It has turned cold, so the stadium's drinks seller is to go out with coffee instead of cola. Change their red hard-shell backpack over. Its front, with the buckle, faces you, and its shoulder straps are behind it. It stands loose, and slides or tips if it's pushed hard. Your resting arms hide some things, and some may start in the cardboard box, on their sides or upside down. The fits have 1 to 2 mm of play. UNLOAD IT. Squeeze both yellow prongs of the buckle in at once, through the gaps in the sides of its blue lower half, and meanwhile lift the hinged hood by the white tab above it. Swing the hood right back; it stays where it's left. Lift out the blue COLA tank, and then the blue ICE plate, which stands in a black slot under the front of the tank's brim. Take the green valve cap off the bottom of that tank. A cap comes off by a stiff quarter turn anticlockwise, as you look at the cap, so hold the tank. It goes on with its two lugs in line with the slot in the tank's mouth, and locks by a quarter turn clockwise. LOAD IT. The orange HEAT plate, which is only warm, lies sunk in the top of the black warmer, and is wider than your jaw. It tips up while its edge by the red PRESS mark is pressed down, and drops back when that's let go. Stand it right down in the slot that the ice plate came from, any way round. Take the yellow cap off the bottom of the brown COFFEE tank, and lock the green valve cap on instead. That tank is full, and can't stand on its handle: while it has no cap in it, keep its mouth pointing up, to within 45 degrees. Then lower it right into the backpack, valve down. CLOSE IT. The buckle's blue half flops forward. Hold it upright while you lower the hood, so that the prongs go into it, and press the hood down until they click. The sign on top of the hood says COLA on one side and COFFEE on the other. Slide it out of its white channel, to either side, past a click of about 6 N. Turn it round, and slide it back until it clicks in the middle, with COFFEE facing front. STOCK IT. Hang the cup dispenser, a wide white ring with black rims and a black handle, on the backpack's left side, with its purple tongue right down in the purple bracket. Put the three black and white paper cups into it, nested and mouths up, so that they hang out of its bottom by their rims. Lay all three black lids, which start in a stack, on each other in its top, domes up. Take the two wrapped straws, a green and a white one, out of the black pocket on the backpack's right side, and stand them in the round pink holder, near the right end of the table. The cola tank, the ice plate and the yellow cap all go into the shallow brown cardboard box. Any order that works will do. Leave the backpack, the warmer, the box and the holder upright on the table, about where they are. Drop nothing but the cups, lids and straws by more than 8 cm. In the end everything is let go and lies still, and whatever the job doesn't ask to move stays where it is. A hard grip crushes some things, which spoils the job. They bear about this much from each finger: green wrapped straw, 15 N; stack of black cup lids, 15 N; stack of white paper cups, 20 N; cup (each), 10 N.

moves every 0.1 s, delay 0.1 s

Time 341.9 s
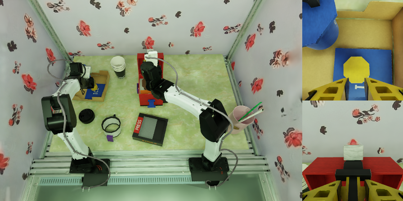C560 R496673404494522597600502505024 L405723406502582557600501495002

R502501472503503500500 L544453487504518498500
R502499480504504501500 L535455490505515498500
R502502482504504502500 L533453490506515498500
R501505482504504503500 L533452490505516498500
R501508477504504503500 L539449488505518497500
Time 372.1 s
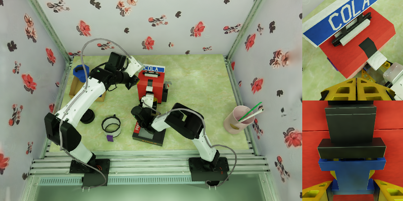C560 R495726384516520597598505483042 L479681383553572545565501424000

R514500501501507498500
R513501500501506497500
R510501499501504496500
R506500498500502496500
R502500498
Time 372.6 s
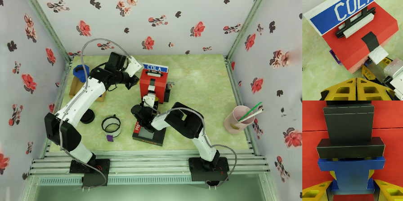C560 R498726385522519596597505477042 L479681383553572545565501424000

R500500498
R500500498
R500500498
R500500498500499498521
R500500498500499498521
R497500499499498499512
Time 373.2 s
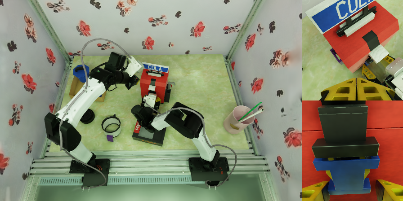C560 R500726385525517595596503474062 L479681383553572545565501424000

R491500501498495500500
R491500501498495501500
R491500501498496501500
R491500501499496501500
R492500501499496501500
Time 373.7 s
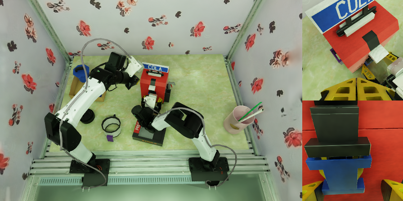C560 R500726385526517595596502474062 L479681383553572545565501424000

R492500501499496501500
R492500501499496502500
R493500501499497502500
R494499500500498502500
R496498500
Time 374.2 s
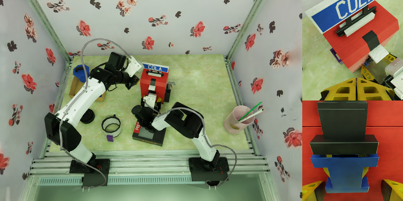C560 R499726385523519596597501477062 L479681383553572545565501424000

R497497500
R497497500
R498497500
R498497500
R499498499
